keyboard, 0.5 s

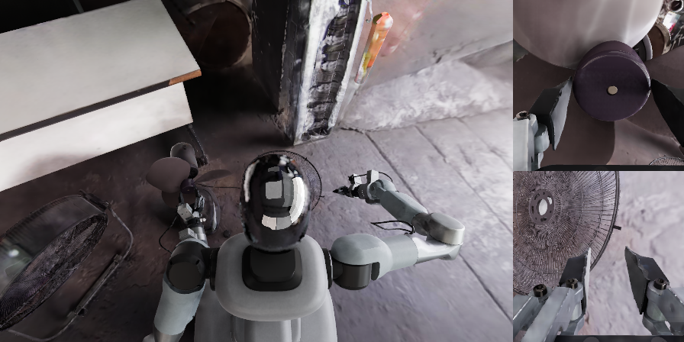R 407 1379 672, -40 83 38, 89 45 -4, 28. L -281 1147 570, -26 6 96, 91 -33 26, 65. Camera 1591, 0 87 50, 100 0 0

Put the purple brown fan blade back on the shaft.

R> x1 L> a3 f1 w12 k2 j8 x41
